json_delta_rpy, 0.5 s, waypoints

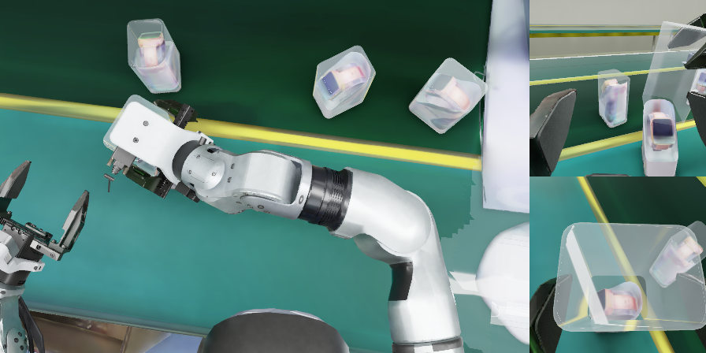R 301 192 214, 41 70 -58, 88 -48 4, 73. L 235 301 203, 91 -42 6, -42 -91 1, 80. Camera 152 7 874, 15 5 -99, 5 -100 -4

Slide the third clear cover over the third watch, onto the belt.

{"right": {"position": {"x": -3.1, "y": 5.7, "z": -20.9}, "rotation": {"roll": -5.8, "pitch": 3.6, "yaw": -0.1}, "grip": 0.73}, "left": {"rotation": {"roll": 0.0, "pitch": 0.1, "yaw": 0.0}, "grip": 1.00}}
